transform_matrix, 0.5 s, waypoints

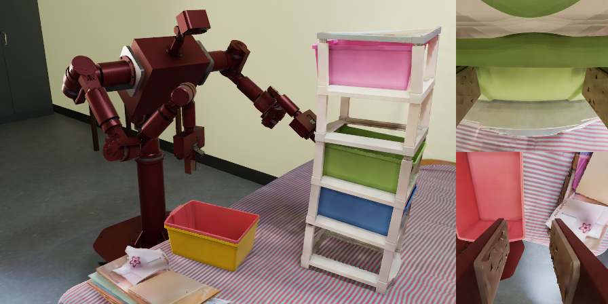R 375 -165 424, 0 0 -100, 37 -93 0, 26. L 625 293 484, 77 22 -60, 27 -96 -1, 70. Camera 1510 -999 1000, -70 63 -34, 67 75 0
right matrix: 0.927 0.374 0.002 0.375 0.374 -0.927 0.002 -0.165 0.002 -0.002 -1.000 0.424; gripper: 0.026
left matrix: 0.579 0.270 0.769 0.625 0.158 -0.963 0.220 0.293 0.800 -0.006 -0.601 0.484; gripper: 0.070

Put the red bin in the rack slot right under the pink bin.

right matrix: 0.928 0.373 0.002 0.375 0.373 -0.928 0.003 -0.165 0.003 -0.002 -1.000 0.424
left matrix: 0.578 0.272 0.769 0.606 0.160 -0.962 0.221 0.287 0.800 -0.005 -0.600 0.487; gripper: 0.064
